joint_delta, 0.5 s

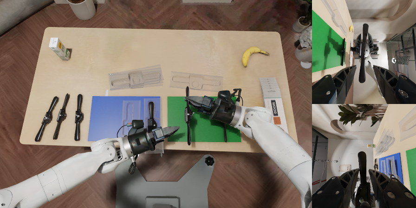R joints -23 -49 -15 -58 142 41 49, 518 -61 173, 28 96 0, 0 0 -100, 24. L joints 40 -35 1 -100 -142 11 -29, 408 -17 174, 40 -92 0, 0 0 100, 42. Camera 293 32 854, 29 3 -96, 7 -100 -1

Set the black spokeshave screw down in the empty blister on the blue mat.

R500500500501500500500476 L506464501521523469493501
